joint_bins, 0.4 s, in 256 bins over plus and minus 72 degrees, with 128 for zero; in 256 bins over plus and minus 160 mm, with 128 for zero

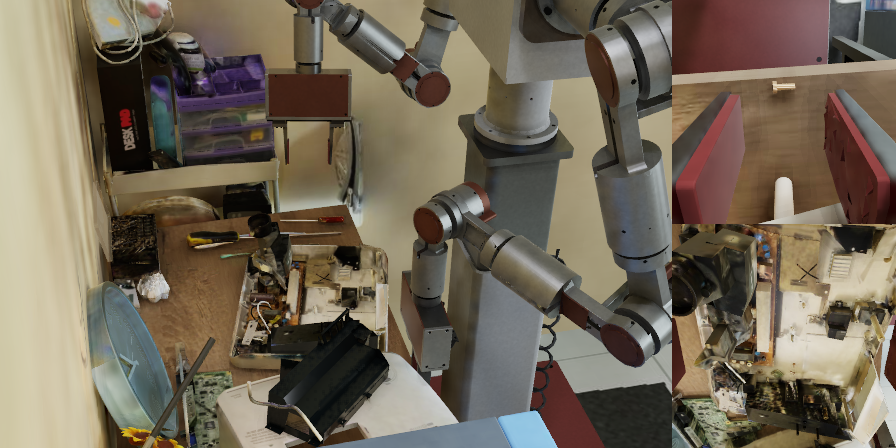R joints 108 -97 -91 -113 7 128 107, 309 -201 241, 5 20 -98, -98 17 -2, 70. L joints -73 -88 152 -109 15 98 123, 193 185 37, 1 0 -100, 3 100 0, 27. Torso joints 201. Base. Camera 565 1350 1158, -16 -81 -56, -98 19 0

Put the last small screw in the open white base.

128 128 128 128 128 128 128 210 131 127 125 132 130 124 129 84 128 128 128 128
